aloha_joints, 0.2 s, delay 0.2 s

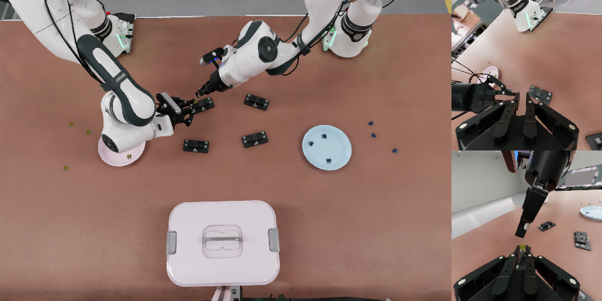R joints 6 33 21 -116 49 110 -134, 345 -120 112, -65 60 -47, 73 67 -15, 16. L joints -20 31 -43 -120 -33 169 116, 317 -89 142, -11 -61 -79, -70 61 -37, 18. Camera 869 28 1034, -35 -3 -94, -1 100 -2
[-0.352, 0.545, -0.742, -2.095, -0.580, 2.957, 2.019, 0.21, 0.107, 0.571, 0.375, -2.017, 0.858, 1.920, -2.335, 0.18]

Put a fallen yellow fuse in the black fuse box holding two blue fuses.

[-0.352, 0.545, -0.742, -2.095, -0.580, 2.957, 2.019, 0.20, 0.090, 0.633, 0.399, -1.977, 0.869, 1.865, -2.456, 0.00]
